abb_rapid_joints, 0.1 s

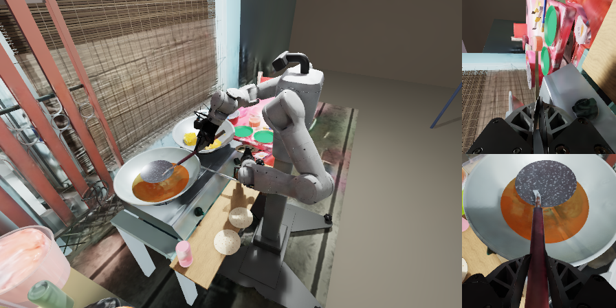R joints 154 98 -166 -93 123 47 -79, 353 266 501, 37 41 -83, 74 -67 -1, 20. L joints 138 -58 -82 -119 93 -37 17, 194 21 365, 42 -87 -24, -12 21 -97, 4. Camera -119 907 1103, 33 -71 -62, -91 -42 0
T_ROB_R: MoveAbsJ [154.2,97.6,-166.3,-92.9,122.8,47.1,-79.1], vmax, fine, tool0;
T_ROB_R: g_MoveTo 19.6;
T_ROB_L: MoveAbsJ [138.4,-58.2,-82.4,-119.1,92.7,-37.1,16.6], vmax, fine, tool0;
T_ROB_L: g_MoveTo 3.5;

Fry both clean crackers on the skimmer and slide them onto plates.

T_ROB_R: g_MoveTo 0.0;
T_ROB_L: MoveAbsJ [126.1,-61.3,-72.2,-115.0,84.9,-35.8,7.3], vmax, fine, tool0;
T_ROB_L: g_MoveTo 0.0;
